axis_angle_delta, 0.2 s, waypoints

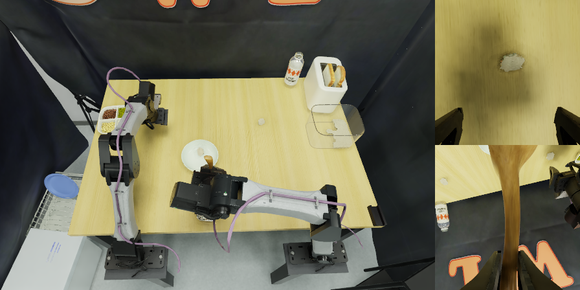R 193 54 310, 84 6 -54, 6 98 21, 12. L 545 284 92, 42 -1 -91, -5 -100 -1, 71. Camera -161 42 1002, 53 -2 -85, -3 -100 1

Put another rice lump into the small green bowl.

right position: -2.2 0.9 -1.8; rotation: -0.93 -0.29 0.22 12.1; gripper: 0.0
left position: 0.5 -0.3 0.9; rotation: -0.32 -0.69 -0.65 1.9; gripper: 7.2
